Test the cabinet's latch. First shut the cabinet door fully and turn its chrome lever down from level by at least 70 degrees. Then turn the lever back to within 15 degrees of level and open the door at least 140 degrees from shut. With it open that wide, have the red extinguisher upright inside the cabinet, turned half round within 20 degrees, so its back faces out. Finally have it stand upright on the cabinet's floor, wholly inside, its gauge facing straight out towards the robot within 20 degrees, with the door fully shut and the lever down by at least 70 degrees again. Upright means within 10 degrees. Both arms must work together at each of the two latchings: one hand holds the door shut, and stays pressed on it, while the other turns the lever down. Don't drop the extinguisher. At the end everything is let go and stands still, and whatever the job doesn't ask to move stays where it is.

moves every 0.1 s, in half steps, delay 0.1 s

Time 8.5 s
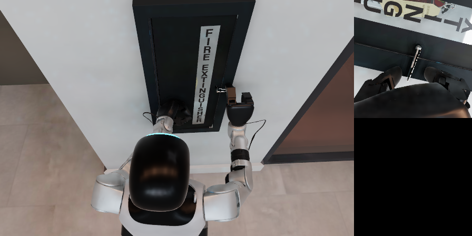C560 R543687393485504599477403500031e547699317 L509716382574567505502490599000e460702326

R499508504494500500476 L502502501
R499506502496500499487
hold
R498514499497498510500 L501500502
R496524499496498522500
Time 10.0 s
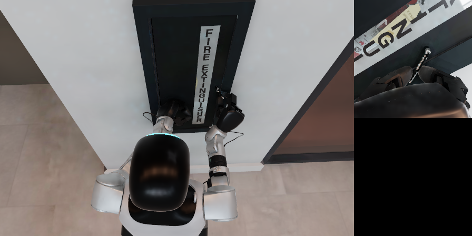C560 R537697393480502598554416512008e531707314 L509716382574567505502490599000e460702326

R436520499485478541496
R438514500489478534496 L502500501
R446514502490478520496
R449512503492480508496
R454512502493482502496
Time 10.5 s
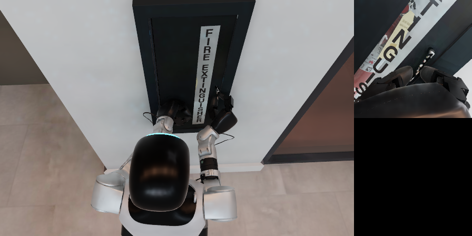C560 R534698392477500597573434518009e525709312 L509716382574567505502490599000e460702326

R454512502494482500496
R456512503496482501496 L502500501
R455512505496482501496 L502500501
R455512505496482501496 L499500502
R456512503494482500496
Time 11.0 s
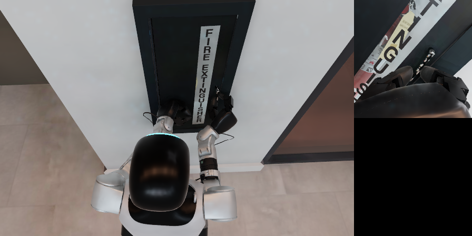C560 R533698392477500597574435518009e525709312 L509716382574567505502490599000e460702326

R456512503494482500496
R456512503494482500496 L499500502
R473510501494482500496 L489498489
R490508497494482500496 L476496475
R509500498496486491496 L459490454
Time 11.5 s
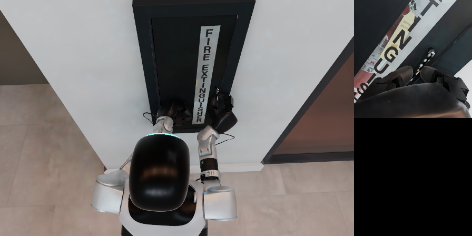C560 R533698392474501597573435520009e526709311 L508716381574567505503490600000e459703325

R528492497499492479496 L445490444
R537486500501500465496 L428490431501498496500
R541480501506504456497 L414492427502498492500
R532476503508506446500 L404490424503496488500
R526474505509508442500 L401486428505494483500
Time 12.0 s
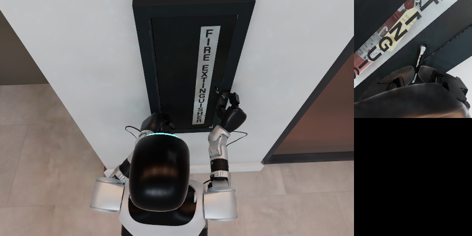C560 R539696392470507595556421524003e533708311 L492716367575566505501492600000e446708312

R517474505511508437500 L399484429506494477500
R513472506511506435500 L395484435507492473500
R509470505512506433500 L389484441509490467500
R505468503513504435500 L387484445510488463500
R501468504514504442500 L381488449511486459500
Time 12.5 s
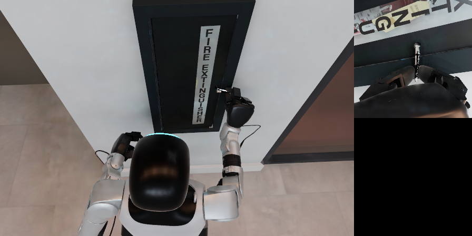C560 R543690393479512597514402515001e542704313 L468717351586550511491493599000e434706284

R497468503512502447500 L376492452510484457500
R495470503511502458500 L375496456508482455500
R493472502510500463500 L375500458506480454500
R493482496508500477500 L386504463503480459500
R493488488506498487500 L395506466502480463500
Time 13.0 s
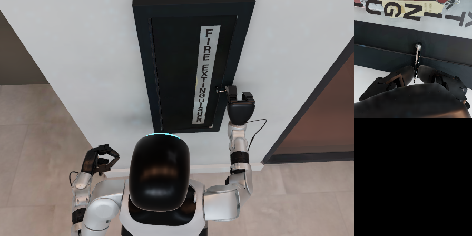C560 R543687393486514598481402511002e547701314 L444716342596518523478493597000e434701272

R492494475505500495500 L417506471500484471500
R493500465 L430504477500486477500
R490498454501500496500 L455502482497492487500
R487498447499502498500 L473500486497494495500
R482496435497504497500 L484500490
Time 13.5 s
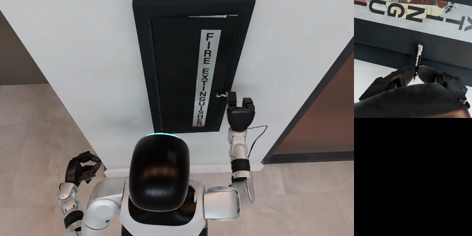C560 R543687386488512599478403509003e548703307 L431718339595499531469497595000e433701274

R479494430496504499500 L486500490
R473494424494504498500 L486500490
R467494421494504498500 L489498489
R461492421497504497500 L492500492
R458494425497504497500 L495500495
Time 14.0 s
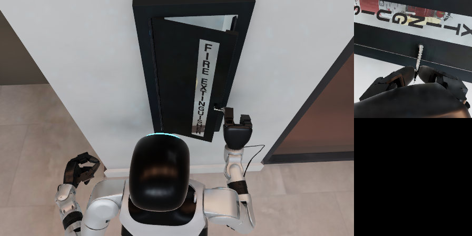C560 R539688370493517598479403515002e546707291 L429718338595499532468497595000e433701273

R458494435497504497500
R456492440497504497500
R460492450
R460492456499500498500
R466492466
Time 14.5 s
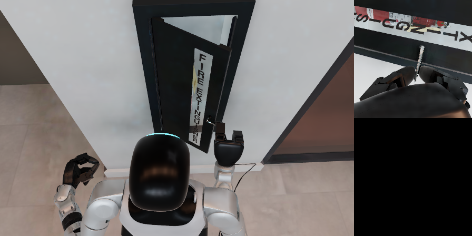C560 R532688357498521598480404521002e540708277 L429718338594500533467498594000e433700273

R470492471501500498500
R478492482
R484492490
R488492492505496497500
R489492495505496497500
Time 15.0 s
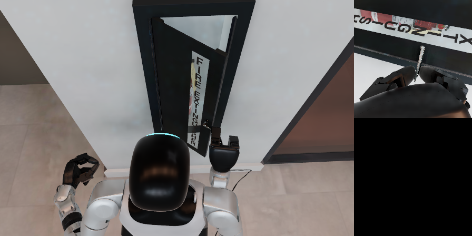C560 R529688353501523597480405523002e537708273 L429718338595500533467498594000e433700273

R489492495505496497500
R489494495505496497500
R489494495504496499500
R491494495
R492494498
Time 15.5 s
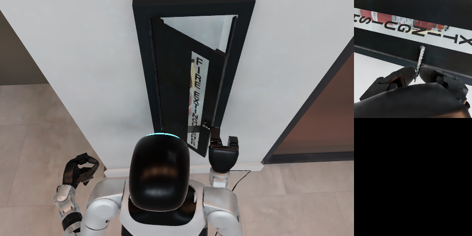C560 R528688353501523597480405522002e537708273 L429718338595500533467498594000e433700273

R494494498
R496494499
R496494499502496499533
R497494497502496499533
R518500495500496500522
R539512492496498501514
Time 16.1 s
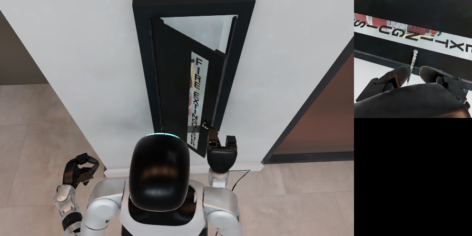C560 R526685352495518598477404517018e539707273 L429718338595500533467498594000e433700273

R563512488495494503507
R577510483495490505505
R576516496481472516496
R570518509469456529495
R556524521457448542491
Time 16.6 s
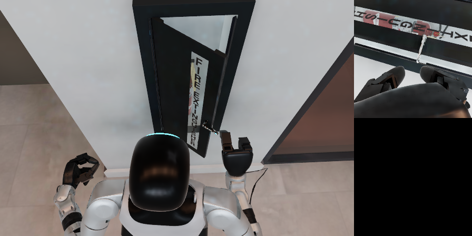C560 R535687349478523595475405518023e551698271 L429718338595500533467498594000e433700273

R550528530450448549492
R542532538443450549489
R537534541440452546492
R530536541436454545492
R528536541432456544500
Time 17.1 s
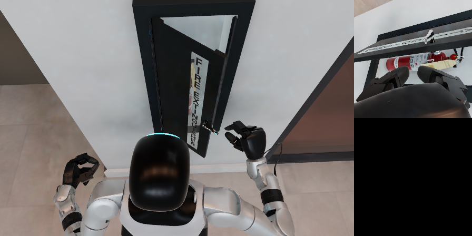C560 R539693357430540559490412547010e564688283 L429718338595500533467498594000e433700273

R524534542430462543494
R520534543428466545500
R508530546427472549500
R498528547426476552500
R477524548426480552500
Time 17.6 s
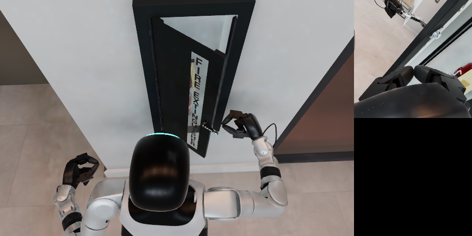C560 R537700366405529510491444582000e563689302 L429718338595500533467498594000e433700273

R462522548428482553500
R449514530446490537500
R441508513467498524500
R445496498487502511500
R452492493494504507500
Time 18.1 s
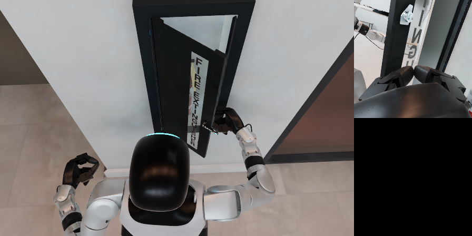C560 R523705372400502490490477597000e558693310 L429718338595500533467498594000e433700273

R463494482498502501500
R472494474498500499500
R464492465500496500500
R458492462500494500500
R445492458
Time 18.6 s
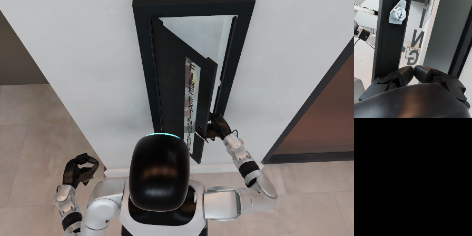C560 R512705365401499488488479597000e559694305 L429718338595500533467498594000e433700273

R435494456
R424496459
R417496461501506498500
R414498473499508498500
R414502481499510498500
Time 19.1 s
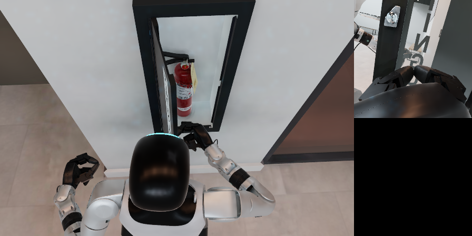C560 R494703355401498488488478597000e557698303 L429718338595500533467498594000e433700273

R413506493499508496500
R412508503500508494500
R413510516498508493500
R415514523498510493500
R425518534496510493500
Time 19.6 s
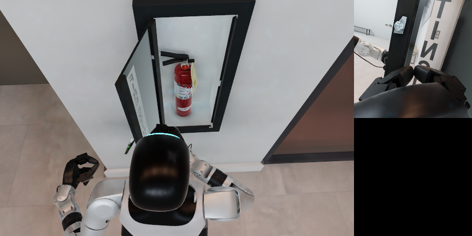C560 R472702353400497492493477597000e544705308 L429718338595500533467498594000e433700273

R431518541496508491500
R444520545496508491500
R453518543496508493500
R467516537495508495500
R475512533497506497500
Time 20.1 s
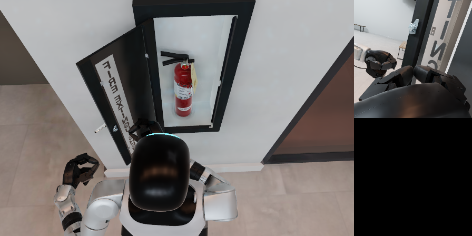C560 R457703360400499497497477597000e529706315 L429718338595500533467498594000e433700273

R484510527497504497500
R489506524
R497506518
R501504513
R502502509
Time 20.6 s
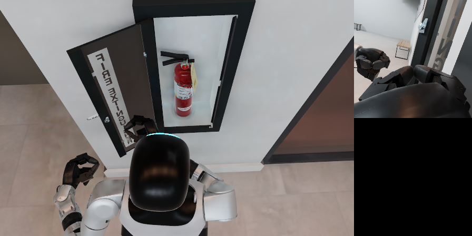C560 R454704363400501499499478597000e524706317 L429718338595500533467498594000e433700273

R502500509
R502500509
R502500507
R501502504
hold
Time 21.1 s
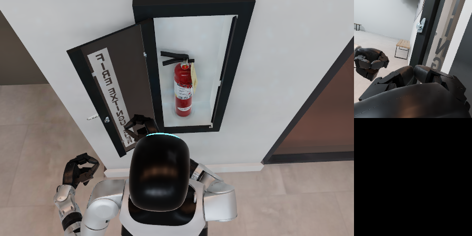C560 R454704364400501499499478598000e524705317 L429718338595500533467498594000e433700273

hold
hold
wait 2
R518500503499506498514
R536500506499512498508
R559496510499520496512
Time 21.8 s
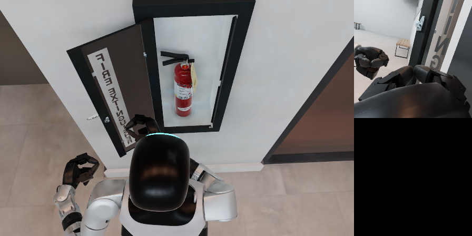C560 R456704364400502501500479598001e525706317 L429718338595500533467498594000e433700273

R573496513497526495511
R592494519498532493523
R604490522497536495521
R614488529495540495532
R618486532495542495527
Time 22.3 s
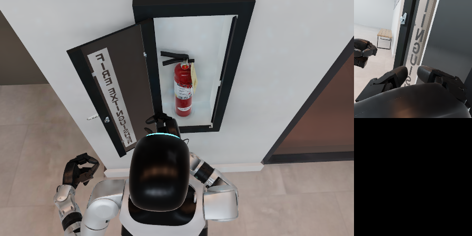C560 R475704368403508523521479596017e535707312 L429718338595500533467498594000e433700273

R621488537493542494538
R622490539493542494531
R617488548493546496540
R615486556492550498536
R594486573491554502535
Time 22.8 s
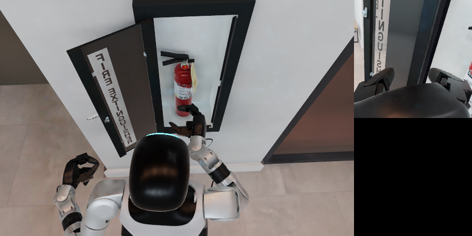C560 R500701377415513552549482585056e542706309 L429718338595500533467498594000e433700273

R576484587491556504526
R551488586490548506521
R541496579488542505515
R529502562491532504512
R520504549493526502509
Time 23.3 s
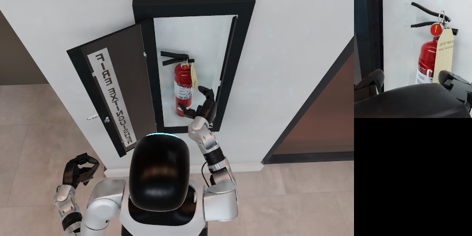C560 R511696395437512577576490564084e535703319 L429718338595500533467498594000e433700273

R516504527496516499507
R511502513499508498506
R510502503501504496505
R506498502501502496505
R504496501
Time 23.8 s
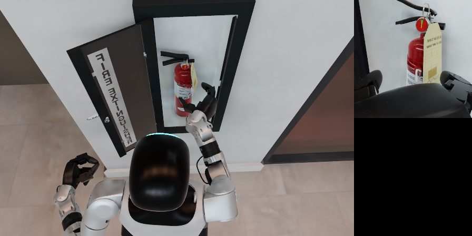C560 R512697399443514581581493558087e531701323 L429718338595500533467498594000e433700273

R504498501
R504496501
hold
hold
hold
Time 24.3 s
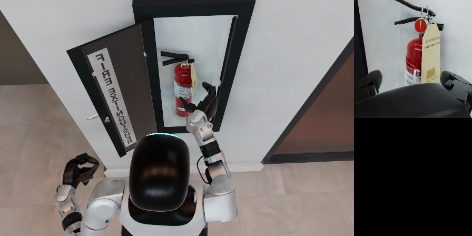C560 R513697399444514582581492557088e531700324 L429718338595500533467498594000e433700273

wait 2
R499500518
R498500539
R496504559
R496510567
R495512563
R492516554
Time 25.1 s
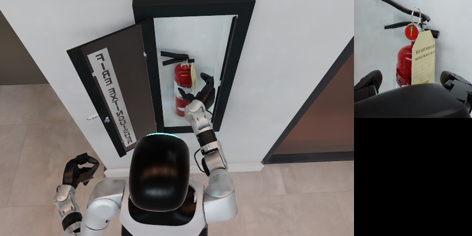C560 R511695410444514581581490558088e527693330 L429718338595500533467498594000e433700273

R485516540
R481514530
R478512513
R475512500
R483506495500500500465
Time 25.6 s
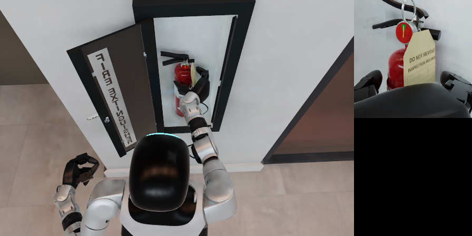C560 R507696417444514582582492557088e520683336 L429718338595500533467498594000e433700273

R490500497502500501465
R496500499500500500474
R492500500499498502487
R492500500500496500489
R492500500500496500489
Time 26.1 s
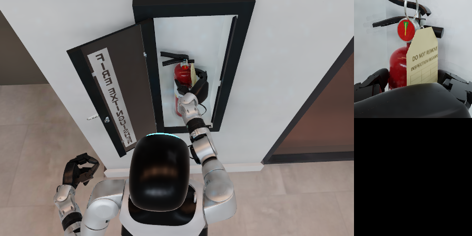C560 R507697417446515583583492556070e519684336 L429718338595500533467498594000e433700273

R492500500500496500489
R492500500
R494500498
R496500499
R494500498
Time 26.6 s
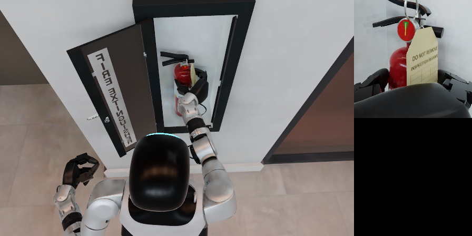C560 R507697417445515582582492556070e519684336 L429718338595500533467498594000e433700273

R498500499
hold
R499500498501486502490
R502500499501474502490
R503498497500458500490
R507500496500450500490
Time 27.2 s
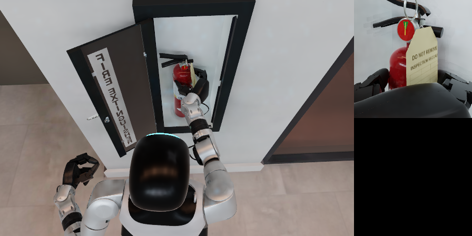C560 R506697417436513575575492566070e522685336 L429718338595500533467498594000e433700273

R512500495500452500490
R514500495500460500490
R515500500501478498490
R516500502
R515500504501504498529
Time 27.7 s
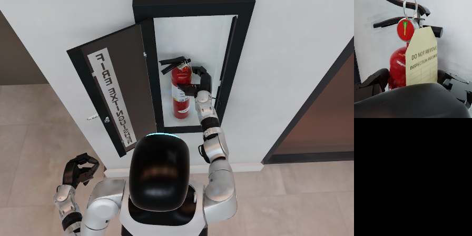C560 R505697416415513551550493586069e527684336 L429718338595500533467498594000e433700273

R517500505501506498529
R517500505501506498520
R517498505501506498513
R514496504502504501509
R508496502502504501507
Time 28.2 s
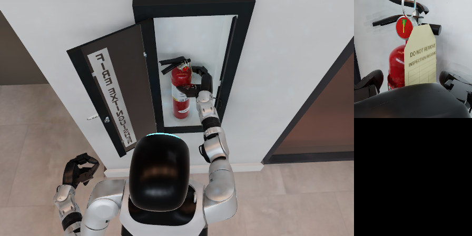C560 R506697416415514551550493586085e528683337 L429718338595500533467498594000e433700273

R506496502502502501506
R504498501500502500505
R504502501498502499505
hold
hold
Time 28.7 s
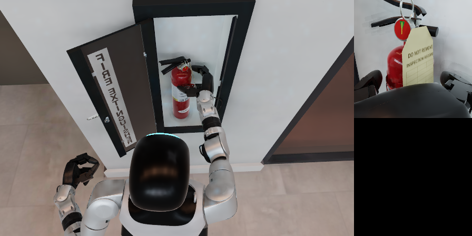C560 R507697416416514552551492585088e528684336 L429718338595500533467498594000e433700273

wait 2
R502500494500506500500
R505500489500514500500
R493496488501526502500
R482494491501536502500
R474496497501546502500
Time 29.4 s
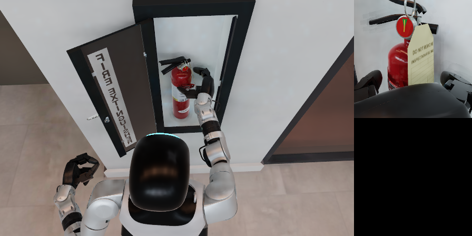C560 R507697415425514564563491577088e527687335 L429718338595500533467498594000e433700273

R476498504499550502500
R485504508498542501500
R497504512499532498500
R500508506499518498500
R499510502499506498500
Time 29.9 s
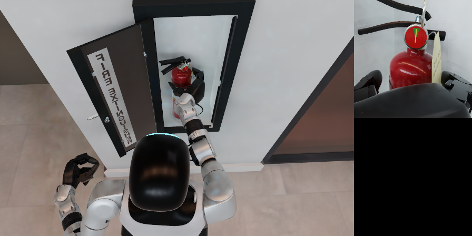C560 R503696416444514582582493557088e518685335 L429718338595500533467498594000e433700273

R500506500
R494502498
R494500498502498499465
R494500498502498499465
R494500498501498498474
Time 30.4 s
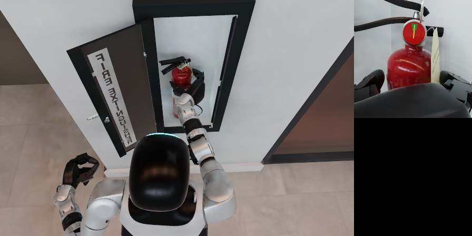C560 R503696416446514583583492555074e517684336 L429718338595500533467498594000e433700273

R496502499500500500485
R496502499500500500485
R498502499500500500485
R499502496500480500490
R502502494500464500490
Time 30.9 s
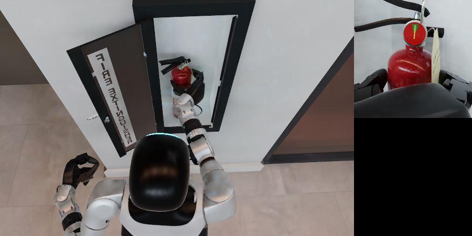C560 R503696416444513582581492557074e519684336 L429718338595500533467498594000e433700273

R505500489498440499490
R508500488499426498490
R509500488498432499490
R509502490499442502490
R508502494499468502490
